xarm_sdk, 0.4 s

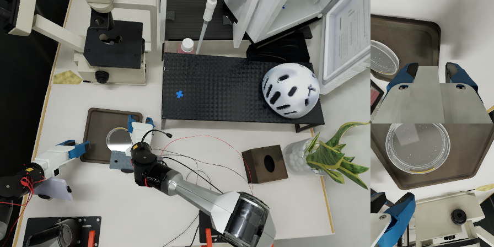R 364 50 55, 60 11 -79, 9 98 20, 43. L 282 253 38, 44 -31 -84, 12 95 -29, 39. Camera 152 -5 854, 24 -13 -96, -3 -99 13
right.set_servo_cartesian([363.8, 50.4, 54.9, 165.8, 35.0, 166.2])
right.set_gripper_position(254)
left.set_servo_cartesian([281.9, 253.2, 38.1, -161.2, 27.1, -178.3])
left.set_gripper_position(234)

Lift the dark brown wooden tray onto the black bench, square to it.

right.set_servo_cartesian([370.5, 47.4, 51.9, 166.0, 35.5, 165.4])
left.set_servo_cartesian([292.8, 258.9, 56.3, -161.4, 30.5, -177.7])
left.set_gripper_position(236)
